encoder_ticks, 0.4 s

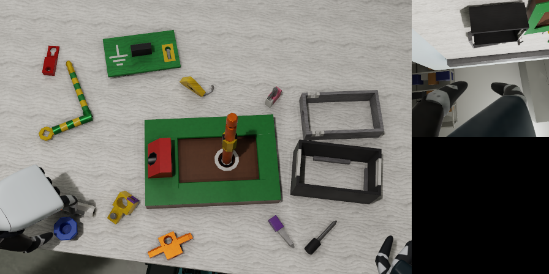R joints -51 -100 68 -48 -91 5 1, 352 -262 225, 87 8 -49, -3 99 11, 31, tips -6 66 201, 0 114 198, -12 80 139, -35 88 135, -57 99 133. L joints -60 84 -85 -26 21 -8 1, 334 266 77, -15 -22 -97, 82 -58 0, 43, tips -16 74 181, -7 170 173, 5 111 123, 28 117 119, 51 127 115. Camera 196 -3 1006, 33 5 -94, 14 -99 0
1470,913,2820,1498,1008,2101,2062,31,-6,66,201,0,114,198,-12,80,139,-35,88,135,-57,99,133,1363,3005,1080,1749,2282,1960,2061,43,-16,74,181,-7,170,173,5,111,123,28,117,119,51,127,115

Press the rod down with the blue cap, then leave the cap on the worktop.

1470,913,2820,1498,1008,2101,2062,38,-6,67,200,0,114,197,-12,80,138,-35,88,135,-57,99,133,1384,2992,1073,1759,2305,1968,2084,49,-16,75,181,-7,169,173,5,111,123,28,117,119,51,127,115
